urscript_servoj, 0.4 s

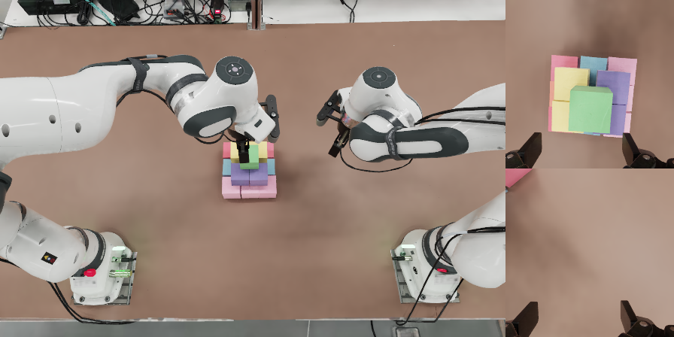R joints 43 -7 -5 -151 -1 145 -15, 335 -266 131, -1 0 -100, 81 -58 0, 86. L joints -28 4 -32 -122 4 127 23, 288 54 230, 3 0 -100, -100 -7 -3, 86. Camera -93 18 1039, 35 1 -94, -1 -100 -1
servoj([0.7514, -0.1223, -0.0959, -2.6302, -0.0248, 2.5240, -0.2678]) # right
rq_move(0) # right
servoj([-0.4884, 0.0698, -0.5637, -2.1259, 0.0774, 2.2137, 0.4060]) # left
rq_move(0) # left

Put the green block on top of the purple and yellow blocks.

servoj([-0.4025, -0.2567, -0.4716, -2.4139, -0.1389, 2.1987, 0.4349]) # left
